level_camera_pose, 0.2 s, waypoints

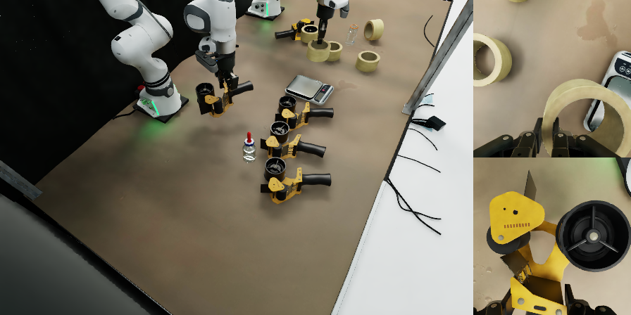R -89 702 883, -6 100 -5, -58 0 81, 59. L 352 698 1209, -1 100 -1, -21 -1 -98, 16. Camera 867, -5 80 60, 100 6 0
R478675471494600495442500581059 L588674552499600499479499402016

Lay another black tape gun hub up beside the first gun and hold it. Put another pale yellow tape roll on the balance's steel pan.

R486676485496600494418500557019 L580676539499600500479500402001
